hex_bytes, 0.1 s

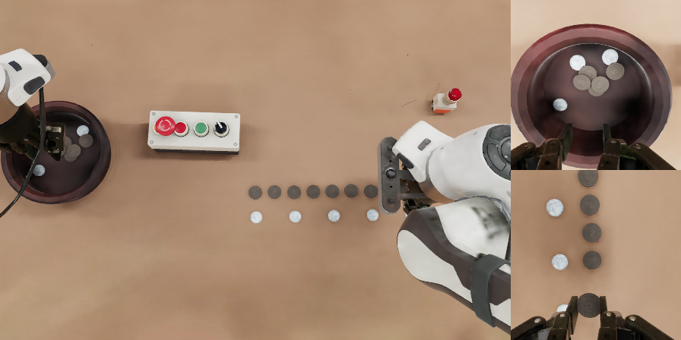R 301 824 117, -1 100 3, 1 -3 100, 28. L -368 779 174, 2 98 -21, 100 -2 3, 38. Camera 892, 2 98 18, 100 -2 0

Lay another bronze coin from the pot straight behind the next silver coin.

7FE80381D800800800FFF7FC7FB7FC8037F7805920
